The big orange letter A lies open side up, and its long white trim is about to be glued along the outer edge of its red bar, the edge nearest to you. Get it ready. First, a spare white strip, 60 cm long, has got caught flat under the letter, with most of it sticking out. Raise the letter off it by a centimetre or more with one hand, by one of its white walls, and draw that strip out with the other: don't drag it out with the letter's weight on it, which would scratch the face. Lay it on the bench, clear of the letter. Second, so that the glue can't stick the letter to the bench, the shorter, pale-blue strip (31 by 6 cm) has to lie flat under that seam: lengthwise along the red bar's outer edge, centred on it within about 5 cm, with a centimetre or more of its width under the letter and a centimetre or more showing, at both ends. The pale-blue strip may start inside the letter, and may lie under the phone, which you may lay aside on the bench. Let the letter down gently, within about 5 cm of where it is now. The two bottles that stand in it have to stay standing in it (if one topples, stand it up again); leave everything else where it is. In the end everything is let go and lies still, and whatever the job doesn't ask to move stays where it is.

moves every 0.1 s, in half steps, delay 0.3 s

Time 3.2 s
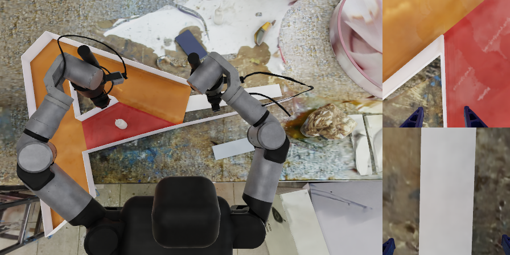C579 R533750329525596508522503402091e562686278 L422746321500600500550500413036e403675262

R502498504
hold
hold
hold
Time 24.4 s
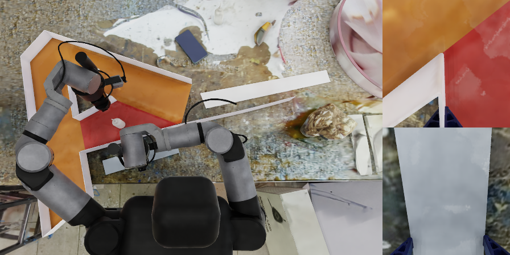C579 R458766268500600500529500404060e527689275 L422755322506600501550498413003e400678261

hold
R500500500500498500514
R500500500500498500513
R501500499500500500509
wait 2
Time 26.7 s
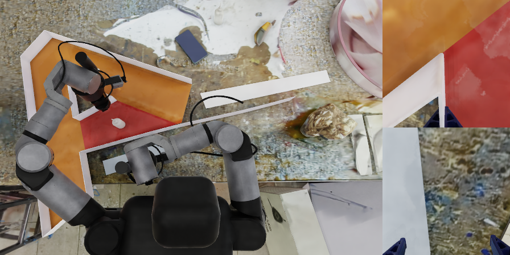C579 R466759256500600500529500404072e532685276 L422755322506600501550498413003e400678261

R499498499499422499506
R499498499499422501510
R499498499499422501507
R500500500500420500509
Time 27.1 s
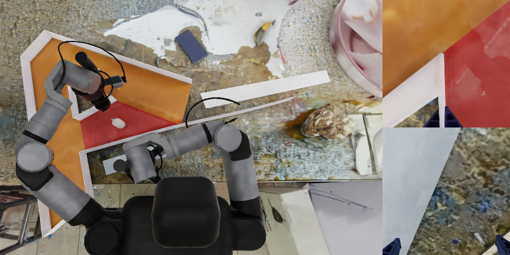C579 R466759256500600501573500432082e531687276 L422755322506600501550498413003e400678261

R499500499500420500507
R499498499500420500510e485486492
R497498500500420500507e484480491
R499498504501458499500
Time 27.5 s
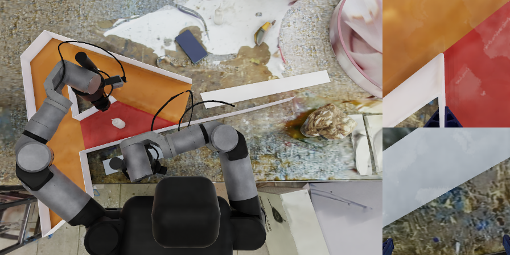C579 R466759256500600500599500487094e529689276 L422755322506600501550498413003e400678261

R500500500501494499500
hold
hold
hold
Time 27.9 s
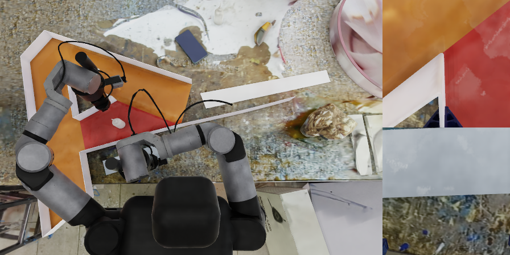C579 R466758256500600500596501529102e526687275 L422755322506600501550498413003e400678261

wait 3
R500512503
R500524506
R499526504
R499522501
R500516503e500496500
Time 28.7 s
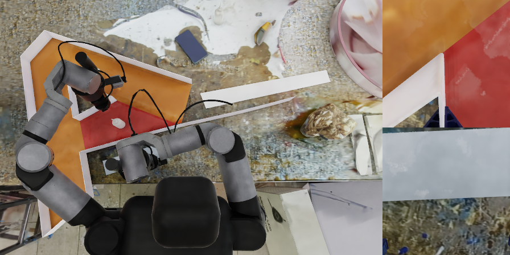C579 R466760257500600501596500529102e526687275 L422755322506600501550498413003e400678261

R500512503e501492499
R500508506
R499510504
R499512504
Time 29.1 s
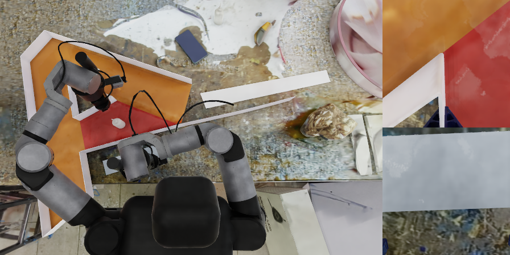C579 R466764257500600500596500529102e526689275 L422755322506600501550498413003e400678261

R499512504
R499508501
hold
hold
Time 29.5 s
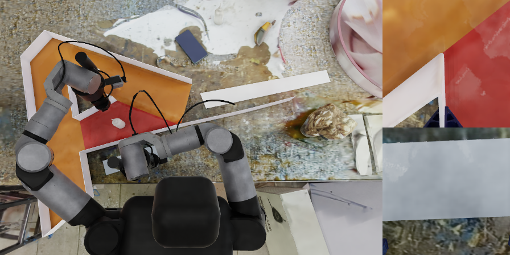C579 R465766258500600501596500529102e526689275 L422755322506600501550498413003e400678261

hold
R497502506
R496502510
R495502517
R494502522
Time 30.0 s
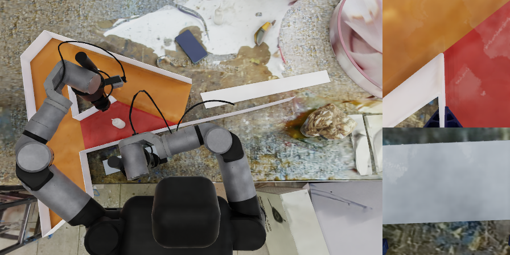C579 R465767258500600500596500529102e526689275 L422755322506600501550498413003e400678261

R491500530
R490500534
R492500536
R492500536
